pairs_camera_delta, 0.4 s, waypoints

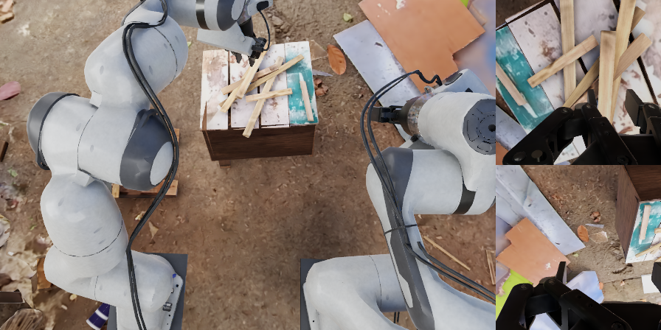R 317 -108 839, 3 -18 98, -100 -5 2, 88. L -7 -287 1088, 15 43 89, -90 -32 31, 36. Camera 1402, -1 -32 -95

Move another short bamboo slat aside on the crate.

R: position x=+0 y=+0 z=+0 grip=-1 | L: position x=+8 y=+31 z=+81 rotation rx=+0.0 ry=+0.0 rz=+0.1 grip=-1
